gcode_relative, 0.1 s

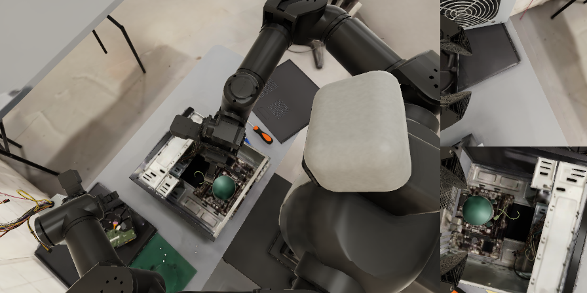R 314 29 254, 8 2 -100, 24 -97 0, 92. L 609 340 71, 31 -16 -94, -45 -89 0, 56. Camera 179 203 985, 20 -29 -93, -82 -57 0

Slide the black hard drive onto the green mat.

T1 G91 G1 X0.0 Y0.0 Z0.0 A0.0 B0.0 C0.0 S92.4
T2 G91 G1 X1.1 Y1.1 Z-5.0 A0.0 B0.0 C0.0 S50.3
